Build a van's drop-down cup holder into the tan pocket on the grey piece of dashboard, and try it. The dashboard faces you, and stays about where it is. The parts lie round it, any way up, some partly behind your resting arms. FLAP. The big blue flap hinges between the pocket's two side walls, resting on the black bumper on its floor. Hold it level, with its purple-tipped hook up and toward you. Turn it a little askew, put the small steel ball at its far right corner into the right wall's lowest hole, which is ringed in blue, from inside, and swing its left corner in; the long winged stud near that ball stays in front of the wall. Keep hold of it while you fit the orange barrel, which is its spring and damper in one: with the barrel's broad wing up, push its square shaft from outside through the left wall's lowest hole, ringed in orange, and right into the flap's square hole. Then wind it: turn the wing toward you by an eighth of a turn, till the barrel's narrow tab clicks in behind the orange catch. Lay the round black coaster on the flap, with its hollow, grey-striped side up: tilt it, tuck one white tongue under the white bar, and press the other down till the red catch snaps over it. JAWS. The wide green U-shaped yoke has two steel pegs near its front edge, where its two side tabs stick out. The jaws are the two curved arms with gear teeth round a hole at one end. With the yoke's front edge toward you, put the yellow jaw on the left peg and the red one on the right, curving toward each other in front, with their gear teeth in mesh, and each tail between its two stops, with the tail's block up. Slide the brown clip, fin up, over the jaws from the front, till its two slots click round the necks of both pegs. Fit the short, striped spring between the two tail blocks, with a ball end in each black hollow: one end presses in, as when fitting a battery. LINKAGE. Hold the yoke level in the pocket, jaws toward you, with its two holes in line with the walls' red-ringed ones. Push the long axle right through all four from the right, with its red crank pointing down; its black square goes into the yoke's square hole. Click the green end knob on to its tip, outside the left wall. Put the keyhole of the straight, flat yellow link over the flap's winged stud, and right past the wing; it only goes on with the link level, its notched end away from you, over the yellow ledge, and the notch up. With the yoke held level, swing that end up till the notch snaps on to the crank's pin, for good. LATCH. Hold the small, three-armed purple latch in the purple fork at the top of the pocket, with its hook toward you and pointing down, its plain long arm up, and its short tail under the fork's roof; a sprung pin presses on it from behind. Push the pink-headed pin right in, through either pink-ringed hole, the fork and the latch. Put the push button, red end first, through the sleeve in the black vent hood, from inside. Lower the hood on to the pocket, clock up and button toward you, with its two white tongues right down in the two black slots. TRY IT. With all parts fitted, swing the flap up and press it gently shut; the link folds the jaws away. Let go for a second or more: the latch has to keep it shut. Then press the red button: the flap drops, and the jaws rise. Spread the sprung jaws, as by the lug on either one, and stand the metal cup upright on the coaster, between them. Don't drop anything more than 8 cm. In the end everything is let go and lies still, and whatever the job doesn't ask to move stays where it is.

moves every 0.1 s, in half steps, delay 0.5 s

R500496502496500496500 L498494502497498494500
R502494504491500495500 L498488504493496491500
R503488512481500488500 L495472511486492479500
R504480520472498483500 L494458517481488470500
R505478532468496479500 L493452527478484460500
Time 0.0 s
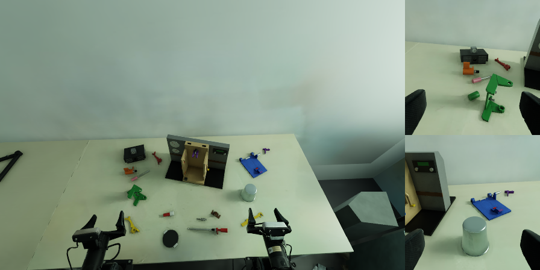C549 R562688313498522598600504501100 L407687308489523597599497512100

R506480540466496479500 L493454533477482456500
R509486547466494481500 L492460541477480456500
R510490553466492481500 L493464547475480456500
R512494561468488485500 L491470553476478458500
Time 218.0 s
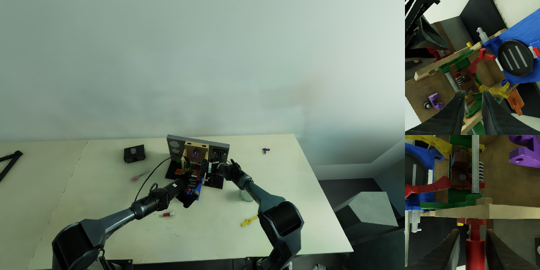C549 R510699370467576556517446583026 L487693348544562565440574470019

R547522465473542515500 L516548418488550501500
R547520465475542515500 L509540429488540499500
R547518465475544515500 L504532443490532501500
R547516465477544514500 L498520466494518501500
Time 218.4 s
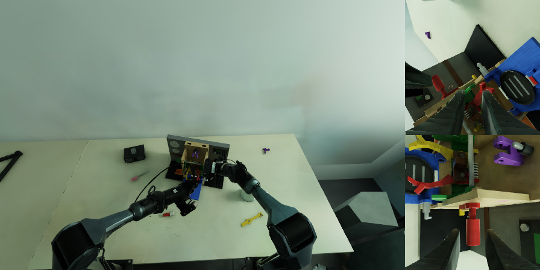C549 R514691363469577555525451583026 L493698340561561551434574489019

R547516467477546514500 L496514482496510500500
R547518467477546514500 L495510490
R547518465477546512500 L493508495
R545518465477546512500 L493508495
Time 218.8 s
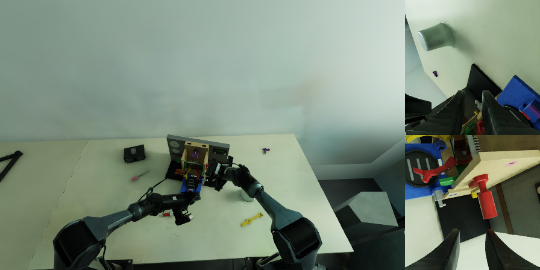C549 R519695359474582551545463581026 L495703329570563533433574500019

R545518465479546512500 L493510495
R547518465479546512500 L495508494
R546518463479546512500 L498504496
R546518463479546510500
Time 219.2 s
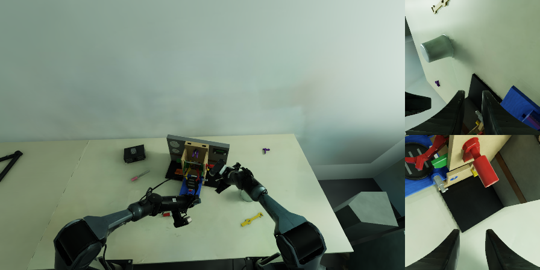C549 R525698354479586547567478571026 L496704327572563529433574502019

R544518463479548510500
R544518463481548510500
R544518463481548510500
R544518463481548510500
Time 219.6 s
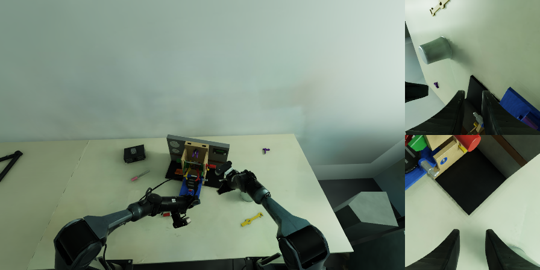C549 R532702348484590541586492551026 L495705326572564527433574502019

R544518463481548508500
R542518461481550508500
R542520461481550508500
R544520461483550508500
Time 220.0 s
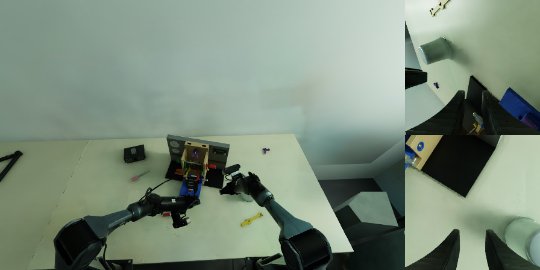C549 R537705344488593535595501531026 L495705326572564527433574502019

R544518461483550506500
R542518459483550506500
R542518459483550506500
R542520459483550506500
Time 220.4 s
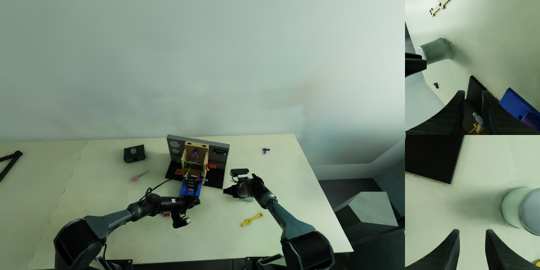C549 R542708339492595529600508504026 L495705326572564527433574503019

R542520459482550504500
R540518460482550504500
R540518460482550504500
R542520457482550504500
